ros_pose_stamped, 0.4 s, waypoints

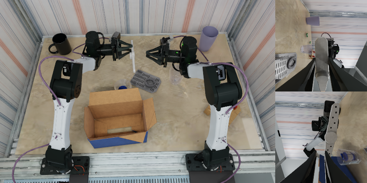R 447 -59 197, 16 99 -2, 3 -3 -100, 19. L 514 24 161, 5 -100 -2, 5 -2 100, 29. Camera -169 -2 936, 50 0 -87, -2 -100 -1
right_pose: {position: {x: 0.4468, y: -0.0591, z: 0.1967}, orientation: {x: -0.714, y: 0.042, z: -0.068, w: 0.696}}
right_gripper: {position: 0.0192}
left_pose: {position: {x: 0.5140, y: 0.0240, z: 0.1609}, orientation: {x: 0.713, y: 0.038, z: 0.001, w: 0.700}}
left_gripper: {position: 0.0295}

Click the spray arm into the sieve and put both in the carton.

right_pose: {position: {x: 0.4506, y: -0.0672, z: 0.1627}, orientation: {x: -0.704, y: 0.047, z: -0.049, w: 0.707}}
right_gripper: {position: 0.0202}
left_pose: {position: {x: 0.5079, y: 0.0161, z: 0.1629}, orientation: {x: 0.711, y: 0.008, z: 0.009, w: 0.703}}
left_gripper: {position: 0.0141}
